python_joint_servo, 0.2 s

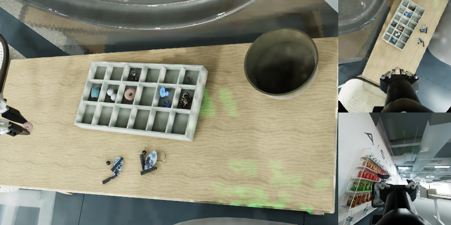R joints -109 55 137 103 44 -19 5, -10 -888 925, 28 -86 44, -96 -25 11, 98. L joints 115 54 -13 -102 -76 2 17, 326 457 267, -1 -1 -100, -89 -45 1, 20. Camera 151 -185 933, 27 45 -85, 16 -89 -42
right.servo_j([-1.896, 0.964, 2.391, 1.794, 0.770, -0.337, 0.087])
right.gripper.move(0.098)
left.servo_j([2.001, 0.946, -0.219, -1.784, -1.330, 0.027, 0.292])
left.gripper.move(0.020)

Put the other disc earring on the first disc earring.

left.servo_j([1.990, 0.950, -0.216, -1.786, -1.329, 0.028, 0.296])
left.gripper.move(0.014)
